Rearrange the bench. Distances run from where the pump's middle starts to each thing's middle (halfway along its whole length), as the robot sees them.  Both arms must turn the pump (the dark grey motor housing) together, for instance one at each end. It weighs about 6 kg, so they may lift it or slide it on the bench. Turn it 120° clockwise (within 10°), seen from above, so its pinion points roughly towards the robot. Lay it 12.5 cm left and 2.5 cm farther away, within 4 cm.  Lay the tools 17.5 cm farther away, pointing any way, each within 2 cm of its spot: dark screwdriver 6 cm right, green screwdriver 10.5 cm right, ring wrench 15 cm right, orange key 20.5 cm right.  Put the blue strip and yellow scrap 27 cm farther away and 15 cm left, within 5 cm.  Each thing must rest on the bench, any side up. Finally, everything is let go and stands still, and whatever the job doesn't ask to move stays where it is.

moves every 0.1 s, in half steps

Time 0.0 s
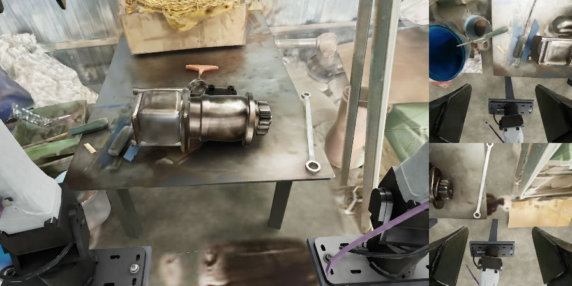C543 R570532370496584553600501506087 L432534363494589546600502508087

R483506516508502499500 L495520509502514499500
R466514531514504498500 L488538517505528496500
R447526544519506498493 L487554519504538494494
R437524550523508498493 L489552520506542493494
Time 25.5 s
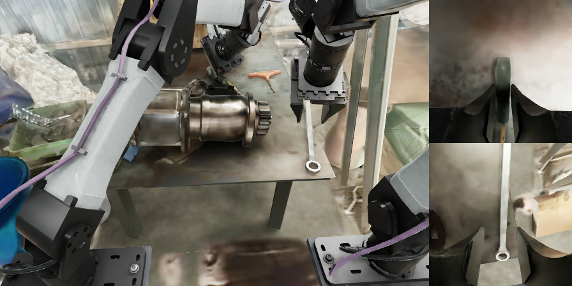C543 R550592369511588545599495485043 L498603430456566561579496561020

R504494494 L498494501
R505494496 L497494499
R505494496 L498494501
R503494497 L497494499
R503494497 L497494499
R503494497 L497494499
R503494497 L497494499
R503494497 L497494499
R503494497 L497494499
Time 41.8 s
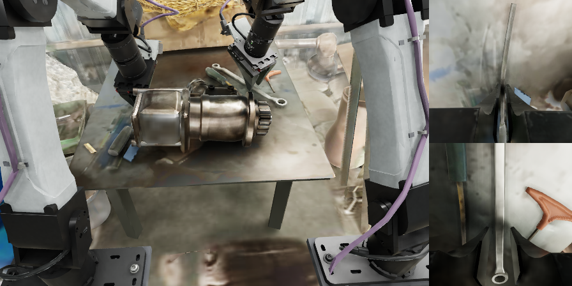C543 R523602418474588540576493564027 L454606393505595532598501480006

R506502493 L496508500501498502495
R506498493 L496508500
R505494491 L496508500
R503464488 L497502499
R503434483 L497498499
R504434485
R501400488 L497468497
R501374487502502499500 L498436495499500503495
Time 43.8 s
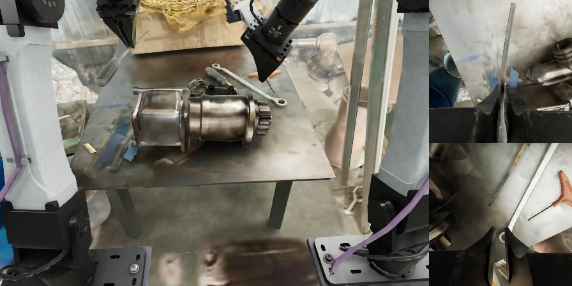C543 R526586399451583527542495591012 L454567404505593536599499487006

R520476443508464512500 L551464510499468492495
R520478434508460514500 L558474517502460490495
R519482436505466511500 L544480515505462491495
R520480432506466513495 L550482528508460490495
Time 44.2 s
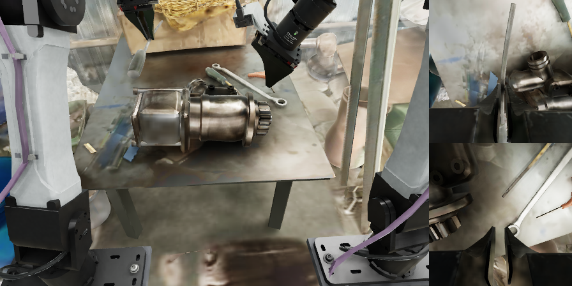C543 R529585391443579521525492596010 L464566406506593536600493500006

R516480429507464515495 L554482537514456487495
R515484432502468514500 L546482543517462490495
R515484441507470515496 L557482549520460486495
R511484447509470516500 L562480553523456483495
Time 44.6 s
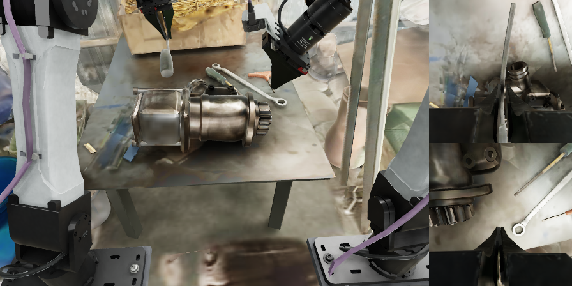C543 R531584385436575516510488599000 L473567410506591540598487516006

R511488451506476513500 L548480548520460486495
R506486471504484509500 L557482549519458485495
R501488484502492505500 L563482551520454482495
R504490485 L547478547519462485495
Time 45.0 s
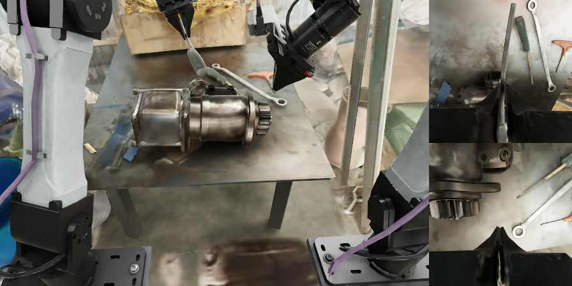C543 R531583383432572514502483599000 L482569414505589545593479531006

R503492483 L555480548520460482495
R504492480495500502500 L557482553520456480495
R504492480495502502500 L545480550519462485495
R504492480495502502500 L545500550515462484495
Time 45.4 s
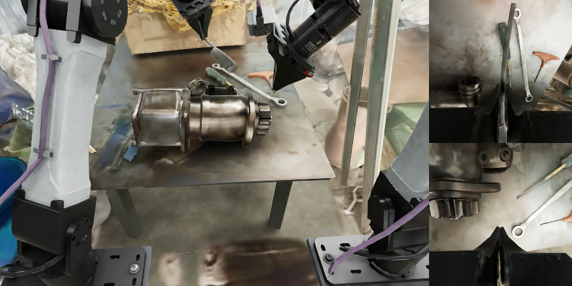C543 R531583383432572514502483598000 L491571417504588548585471545006

R504492480495502502500 L542516549513460485495
R504492480495502502500 L533514549511462486495
R505492482495502502500 L514528540506470493495
R505492482495502502500 L492536530499476498495
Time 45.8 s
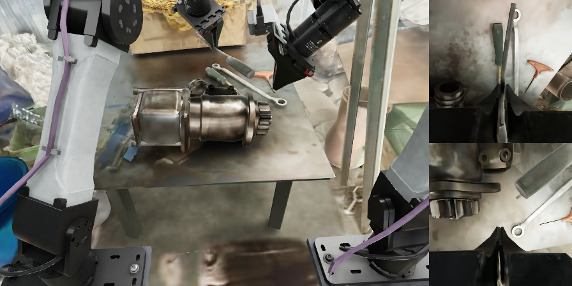C543 R531583383432572514502482598000 L496579420502588547577469555006

R504496485495502502500 L476544524495480502495
R504498485493502503500 L479530521497486503495
R504500485493502503500 L471538522497488503495
R507500486495502502500 L466540522498490505495
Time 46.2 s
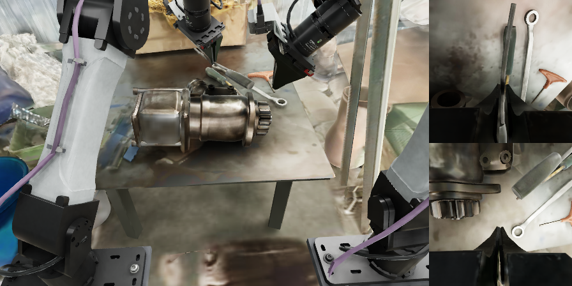C543 R531582383431571514502482598000 L494590421499591540575474561006

R507500486494502501500 L464546523498492505495
R507500486494502501500 L471546518498494505495
R508500488 L481546511500496504495
R506498489 L489538509503496503495
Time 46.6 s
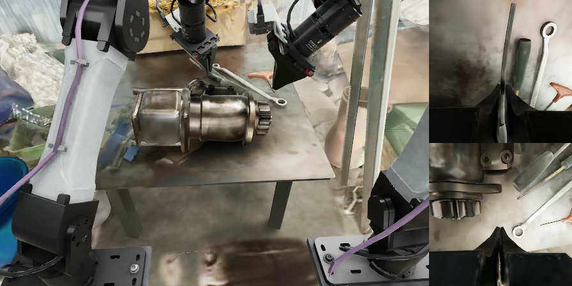C543 R531582382431571514502483598000 L491598421497593537574477564006

R506498489 L494528511507498501495
R506498489 L496518515509498500495
R506498489 L496508515509498500495
R506498489 L496500515509498500495
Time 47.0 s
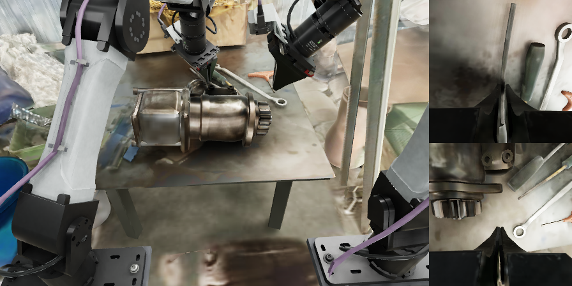C543 R531582382432572513502483599000 L491604421497593537574477564006

R507498490 L495500513507498501495
R504498494 L494500511505498502495
R502498495 L495498509505498502495
L494494507
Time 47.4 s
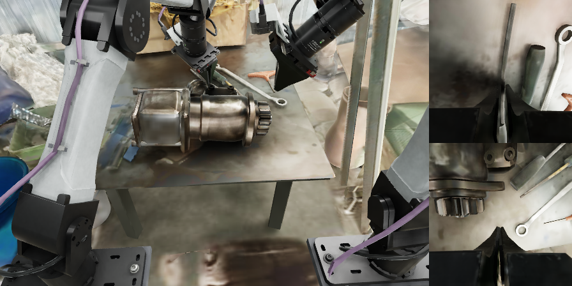C543 R531582381432572513503485599000 L491606421497593538574477563006

L493490503
L494486505
L494484507
L494484507
L494484507
L494484507
L494484507
L494484507
L494484507
L494484507
L494484507
L494484507
L494484507
L494484507
L495488504
L497492503
L497492503503498503514
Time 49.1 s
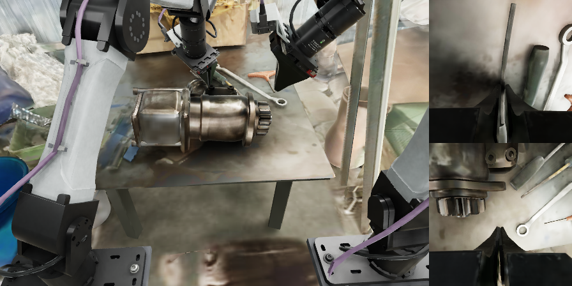C543 R531582381431572513503485599000 L491606421497593537574477564006

L497490503503498503513
L497490503503498503511
L496490500
L496488500
L496484500
L490452492
L484422485499498503500
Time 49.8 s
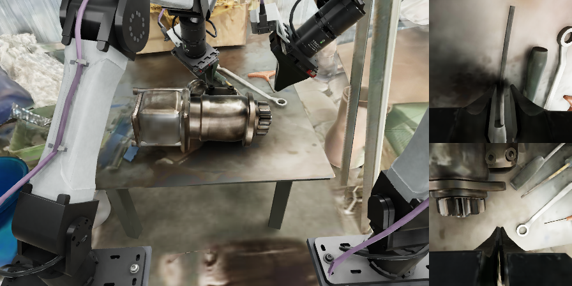C543 R531582381431572513503485599000 L491606421496592538574477564018

L481386482
L479354483
L459382468496506502500
L438432445485514505500
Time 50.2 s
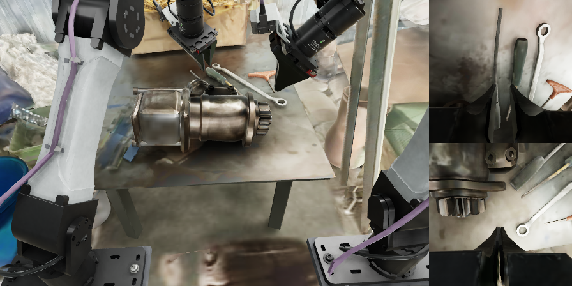C543 R531582381431572513503485599000 L489591421496592540574476563018

L440474441478514505500
L439500429470524507505
L442504421466536507505
L460494430473534503500
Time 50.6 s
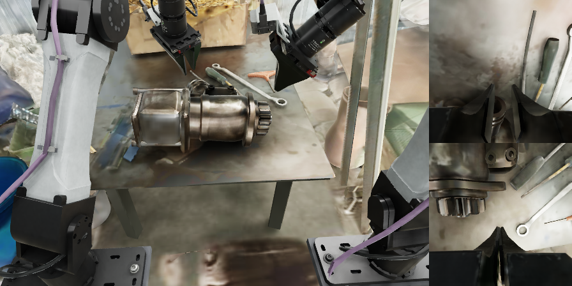C543 R531582381431572513503485599000 L480592415494595531578485560022

L455478430474538501500
L453470429473542499500
L447470423469548499507
L443472418466552498507
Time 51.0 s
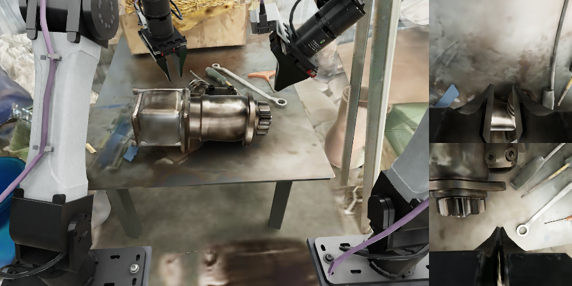C543 R531582381431572513503485599000 L470593408497598519588494546027

L444476411465554496507
L448476409464556494500
L452476403463556491505
L456478397460552490500
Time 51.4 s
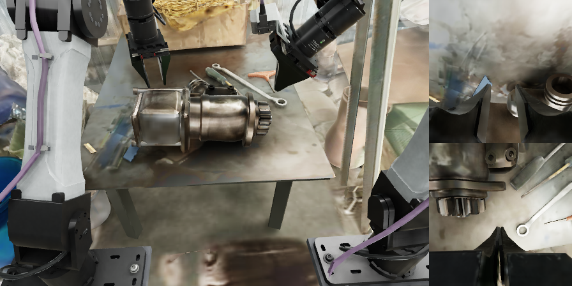C543 R531582381431572513503485599000 L461594400499600505597499526034

L471478412467540491500
L485478414469532490500
L499478419472526491500
L501478420472522491500
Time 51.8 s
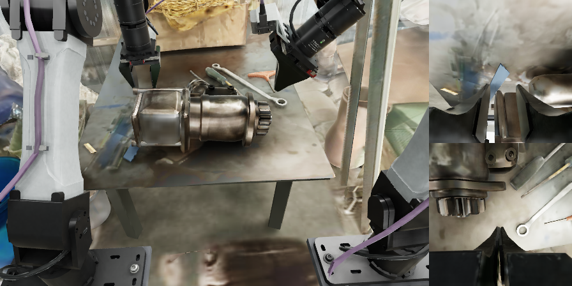C543 R531582381431572513503485599000 L457595393501600495599500513035

L502476427474518492500
L504472437479514492500
L508476446483510492500
L512478453486506493500
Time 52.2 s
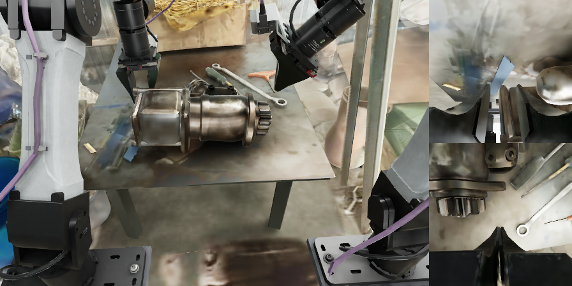C543 R531582381431572513503485599000 L457596388501599487600500507035

L515482456486506493500
L516484462487504495500
L515484465489504494500
L513482470491504495500
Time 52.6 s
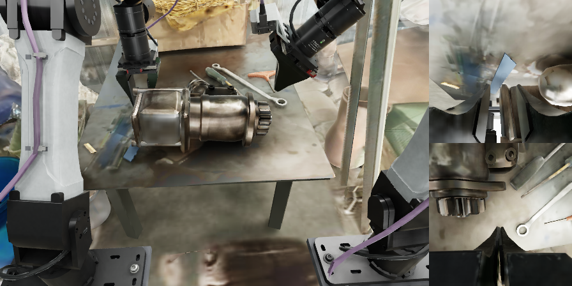C543 R531582381431572513503485599000 L457597386500599485600501507035

L513482475491502495500
L511478480493502494500
L511478482495502494500
L511478482495502494500
L511478482495502494500
L511478482495502494500
L511478482495502494500
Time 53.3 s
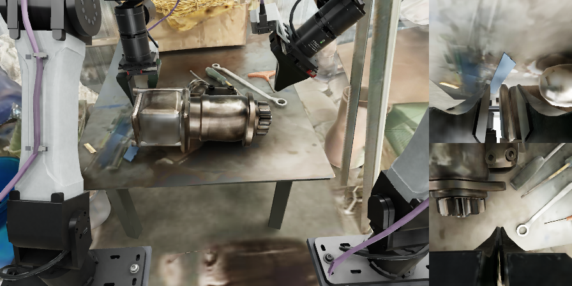C543 R531582381431572513503485599000 L457598385501599484600500507035

L509478481496502495500
L507480481494502496500
L505484482495502498500
L503492483493502499500
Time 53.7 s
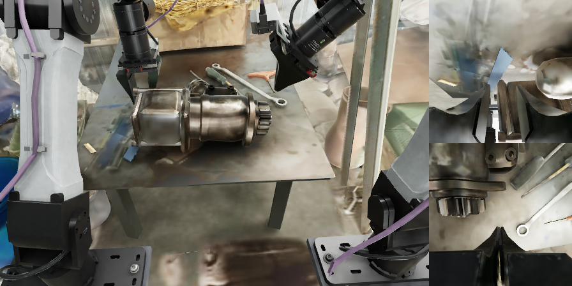C543 R531582381431572513503485599000 L458596385503599484600498507035

L502492486494502501500
L502494486494502501500
L501494487494502501500
L501494487494502501500
L499494487494502501500
L499494487
L500494489
L500494489
L500494489
L500494489
L500494489
L500494489
L500494489
L500494489
L500494489
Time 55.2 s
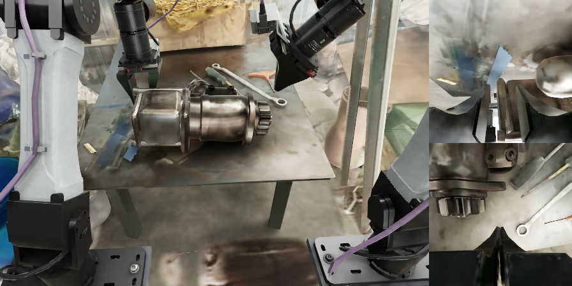C543 R531582381431572513503485599000 L458596384502598483600499506035

L500494491
L500496496
hold
hold
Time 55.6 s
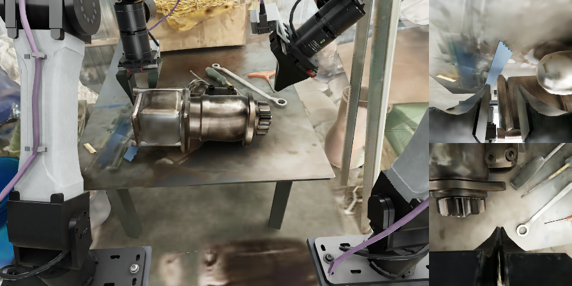C543 R531582381431572513503485599000 L459595382502598480600499506035

L500498504
L500498504
L500500504
L498500505
L500500504
L500500504
L500500504
L500500504
L498518505503504501505
L498534505502508504505
L498542505502508505500
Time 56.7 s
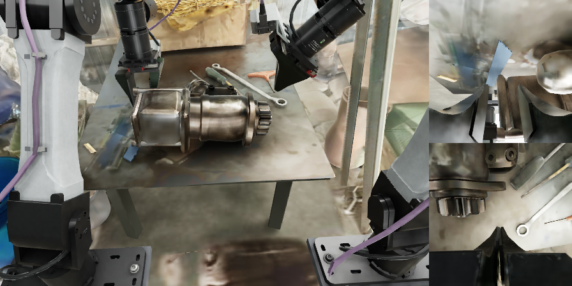C543 R531582381431572513503485599000 L459595383502598481600499505039

L498550505502506505500
L495552504502504505500
L494550505
L492544506
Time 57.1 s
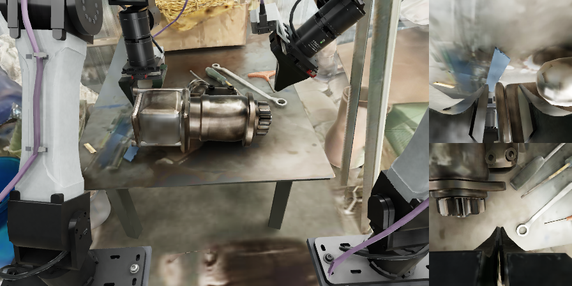C543 R531582381431572513503485599000 L460600382502598480600498502039

L492542506
L492542506
L493544503
L493540503
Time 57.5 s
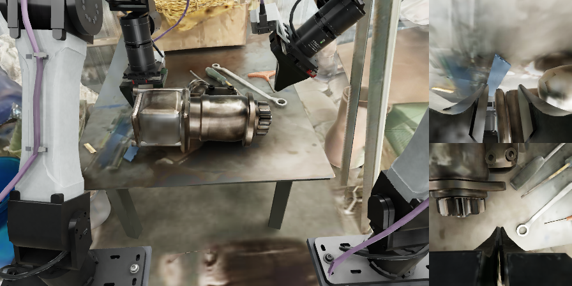C543 R531582381431572513503485599000 L460602382502598481600498502039

L491534504
L491530504
L491526504
L491526504
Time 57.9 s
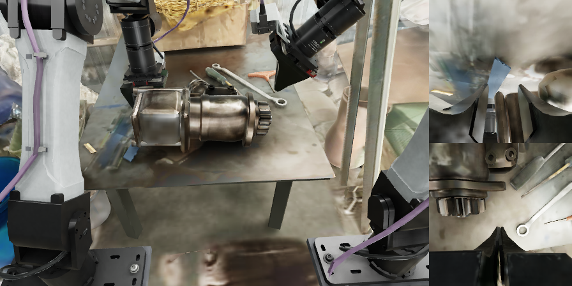C543 R531582381431572513503485599000 L460603382502598481600498502039

L490526502
L492526501
L490524502
L492524501
L492524501
L490524502
L490524502
L492524501
L492524501
L490524502
L490524502
L486530504499500507500
L482536504500502509500
L482540504500500509500
L484546503500500509500
L486550502499500507500
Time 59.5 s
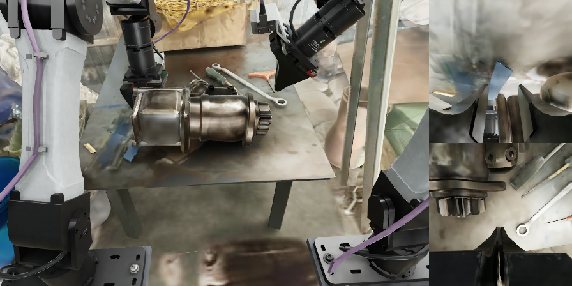C543 R531582381431572513503485599000 L459604382501598482600500501039

L487554501499500507500
L487556501498500505500
L487558501496500506500
L487554501496500506460
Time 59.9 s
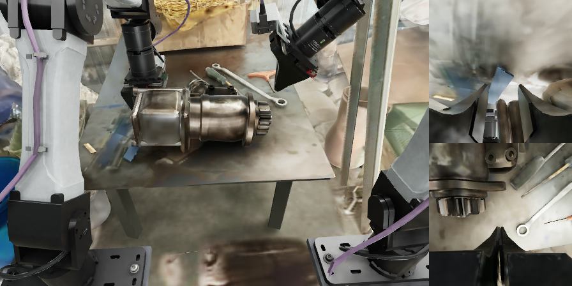C543 R531582381431572513503485599000 L459606382500599483600500501030

L487550499496500506460
L488546497496500506479
L488544497496500506500
L488544497496500506500
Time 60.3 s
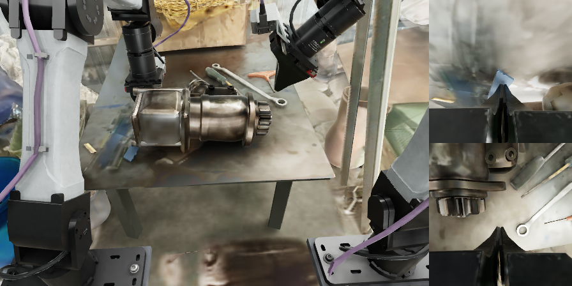C543 R531582381431572513503485599000 L459607383500599483600500501000

L488542497496500506500
L488542497494500507500
L488540497494500507500
L487526495494500507500
L489512494494500507500
L489496494494500507500
L488482492494500505500
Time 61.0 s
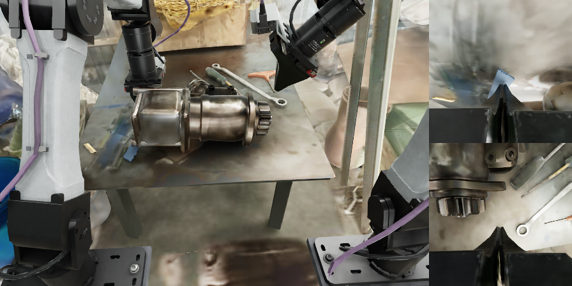C543 R531582381431572513503485599000 L459606382500598483600500501000

L489488496496500506500
L489500496496500506500
L489508496496500506500
L488508499
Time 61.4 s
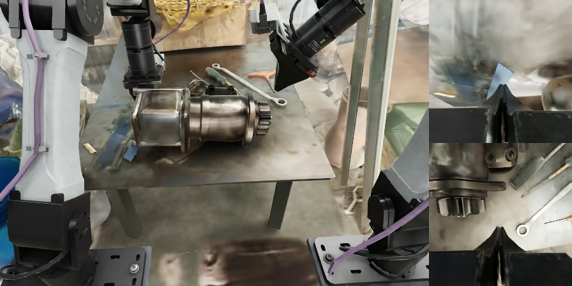C543 R531582381431572513503485599000 L459604382500598482600500501000

L488508499
L488508499
L488510499
L488510499
L488510499
L488510499
L488510499
L491510500
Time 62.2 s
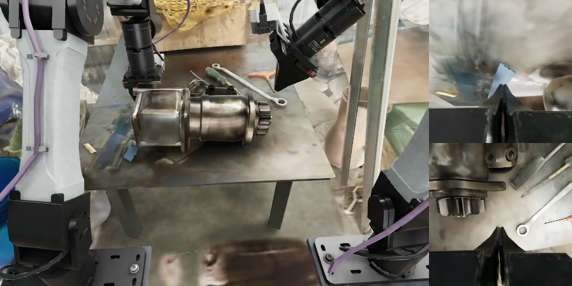C543 R531582381431572513503485599000 L458604382499598482600502501000

L493508499
L495508498
L497508497
L497508499
L497508499
L497508499
L499508498
L499508498
L499508498
L499508498
L499508498
L508506507504494485500
L517504514510492474500
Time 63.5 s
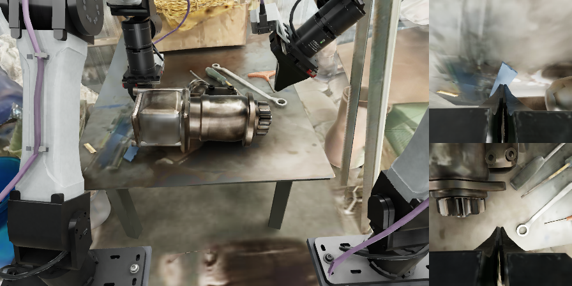C543 R531582381431572513503485599000 L458604382499598482600502501000

L519504513510492474500
L524502515513490466500
L532496516514492463500
L536492517515492460500
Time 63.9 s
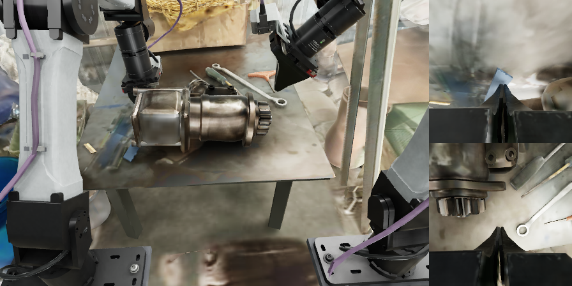C543 R531582381431572513503485599000 L460607382511598482599490506000

L531486519516494468500
L532484516515494469500
L532480516514494467500
L529480515515494469500
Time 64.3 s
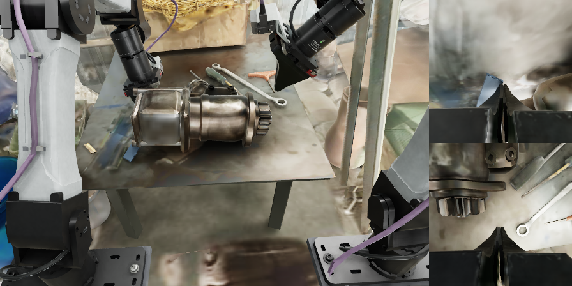C543 R531582381431572513503485599000 L463608383522596483597479509000

L522480510512494477500
L519480507509496485500
L515478509510498489500
L513478509510498489500
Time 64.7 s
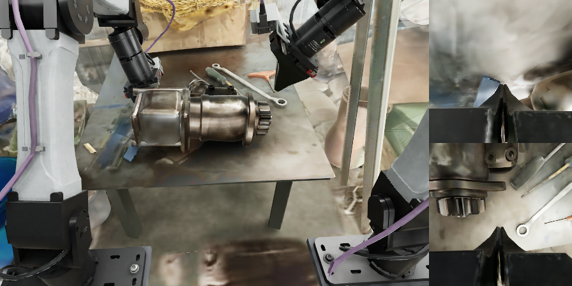C543 R531582381431572513503485599000 L463608382526595483597476510000

L513480509510498489500
L513478509511498491500
L513480509511498491500
L511480510511498491500
L511480510511498491500
L511480510511498491500
L511480510511498491500
L511480510511498491500
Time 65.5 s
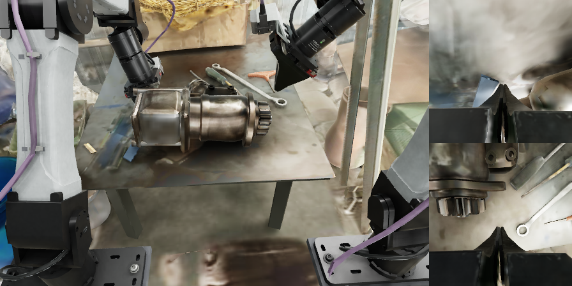C543 R531582381431572513503485599000 L464607382527595484596475510000

L510480508509498491500
L507486510508500494500
L502494505
hold
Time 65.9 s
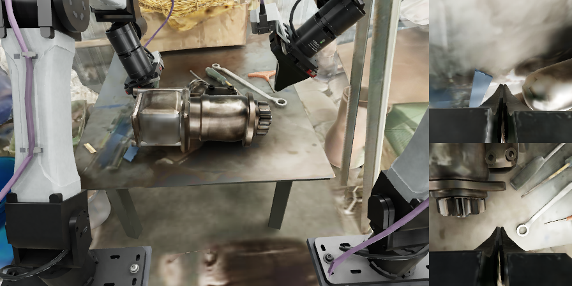C543 R531582381431572513503485599000 L465605383529595487595472509000

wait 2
L499510503
L499516503
L497520503
L497524503
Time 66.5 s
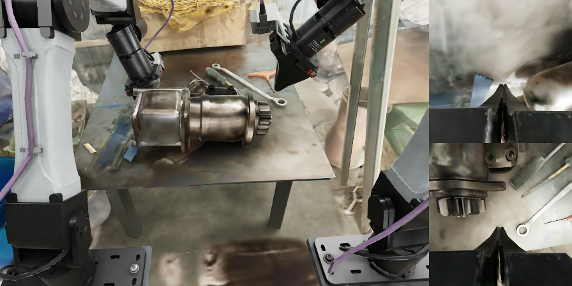C543 R531582381431572513503485599000 L465606383530595488595471509000

L496528502
L496532502
L493530499
L489526500
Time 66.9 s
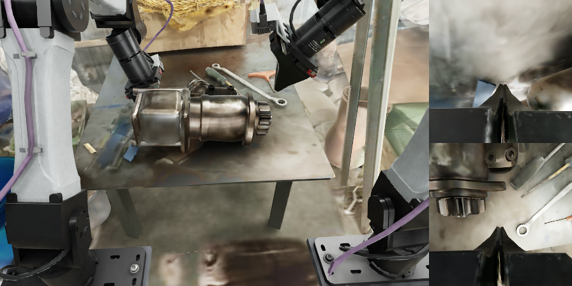C543 R531582381431572513503485599000 L465608384530595489595471509000

L474522492494498501500
L463518486491498500500
L448518477489500500500
L438518471487502501500
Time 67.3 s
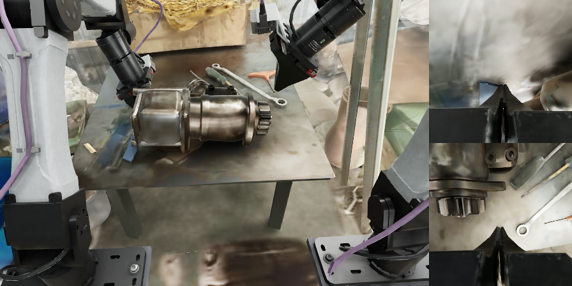C543 R531582381431572513503485599000 L459608384531595491595470510000

L438520471487504501500
L439520473488504503500
L461500478491506509500
L484478483491506513500
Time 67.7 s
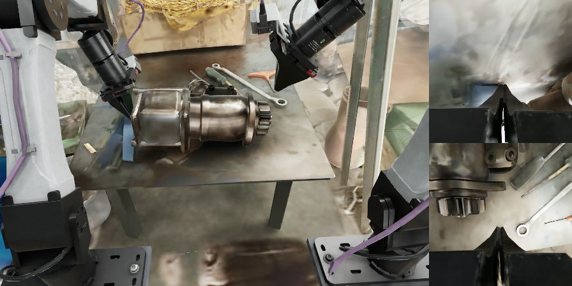C543 R531582381431572513503485599000 L451608383532594491595469511000

L494458483490504522514
L494438487491500528509
L491438491493492534521
L486446489493484538513
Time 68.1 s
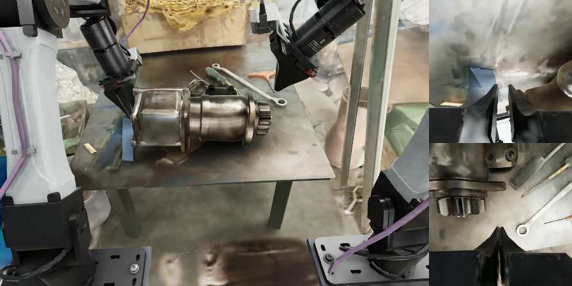C543 R531582381431572513503485599000 L451602383523597491597478510018

L483464486492478541526
L481474487492474541517
L481482491493476538520
L480484496496476535511
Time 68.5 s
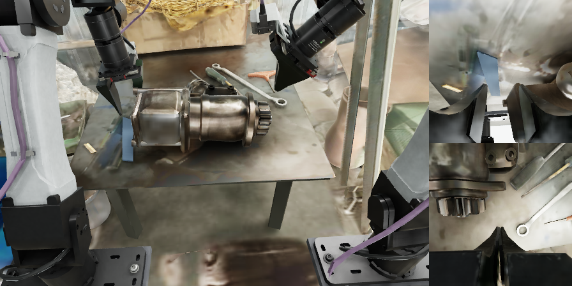C543 R531582381431572513503485599000 L450599382510599491598492519046

L483490497496482526507
L487496499497488517500
L491496500497492512500
L493494499496494511500
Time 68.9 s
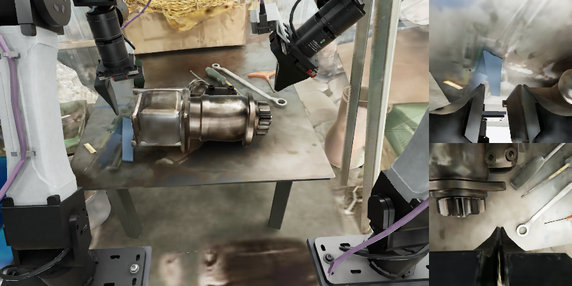C543 R531582381431572513503485599000 L449598382506599491597497523049

L493494499498494510500
L493494499498496510500
L493494499498496510500
L493494499498496510500
L493494499498496510500
L493494499498496510500
L493494499498496510500
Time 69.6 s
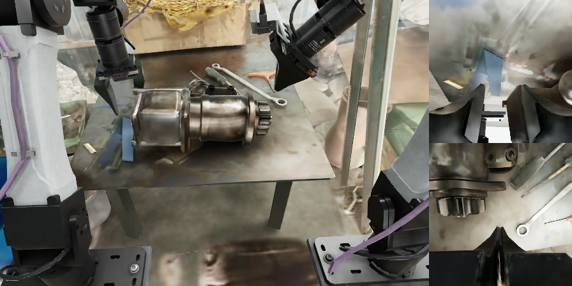C543 R531582381431572513503485599000 L449598382504599491597498525049

L493494499497496508500
L497494499498498505500
hold
hold
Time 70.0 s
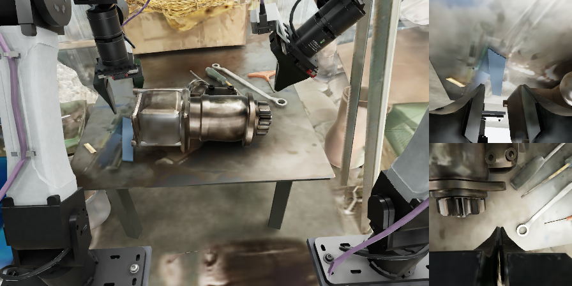C543 R531582381431572513503485599000 L448598382502600491597500526049

hold
L491510495499506503500
L483518492501510502500
L483520492501510502500
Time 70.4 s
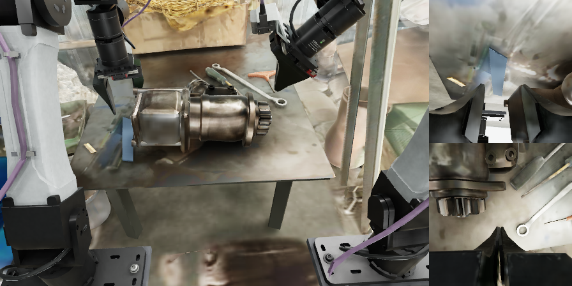C543 R531582381431572513503485599000 L448598381501600490597501525049

L488528492500508500500
L494530501502508499500
L493532503504506498500
L495534502502506499500
